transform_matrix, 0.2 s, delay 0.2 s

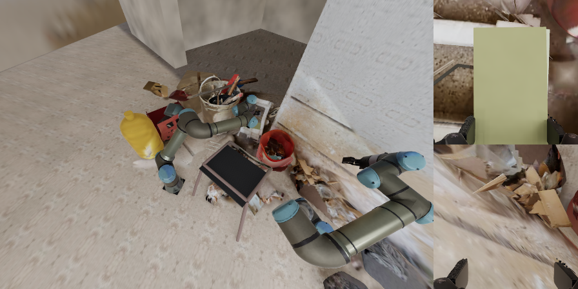R 367 -564 414, 47 1 -88, 1 100 1, 88. L 695 79 199, 17 -8 -98, -98 -7 -16, 73. Camera -297 17 1163, 56 22 -80, 36 -93 0
right matrix: -0.883 0.011 0.470 0.367 0.016 1.000 0.006 -0.564 -0.470 0.013 -0.883 0.414; gripper: 0.088
left matrix: 0.057 -0.984 0.167 0.695 -0.994 -0.072 -0.084 0.079 0.094 -0.161 -0.982 0.199; gripper: 0.073

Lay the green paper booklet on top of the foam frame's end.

left matrix: 0.047 -0.984 0.171 0.712 -0.995 -0.060 -0.077 0.078 0.086 -0.166 -0.982 0.146; gripper: 0.055
